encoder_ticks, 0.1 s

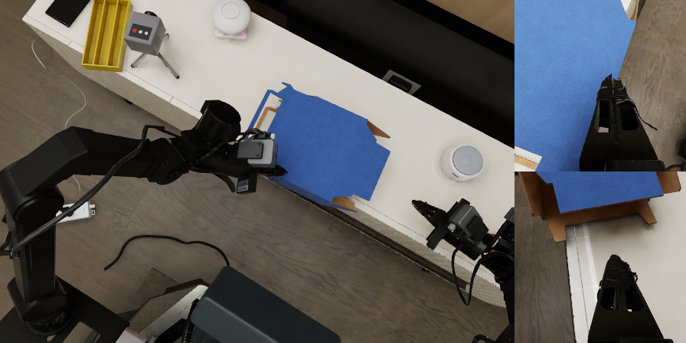R joints -4 123 -106 21 64 -65, 504 -198 103, 19 91 -37, 98 -20 1, 0. L joints -25 100 -61 -20 -30 35, 410 67 153, 33 -80 -50, -91 -41 4, 0. Camera 277 43 869, 15 9 -98, 51 -86 0
2004,3452,845,2284,2780,1308,0,1766,3191,1351,1815,1703,2443,0

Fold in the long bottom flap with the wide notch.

2029,3491,819,2244,2786,1339,0,1718,3235,1284,1796,1823,2375,0
